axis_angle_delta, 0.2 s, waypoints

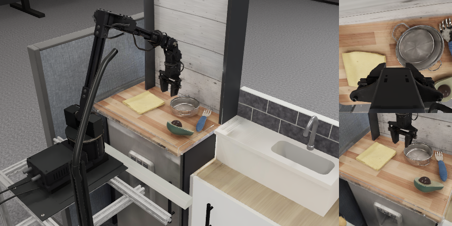R 361 38 68, -3 1 -100, -9 -100 0, 36. Camera -454 -722 657, 63 58 -52, 68 -73 0

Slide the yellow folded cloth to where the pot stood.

position: -2.4 2.3 0.0; rotation: 0.13 -0.91 0.39 0.2; gripper: 3.6
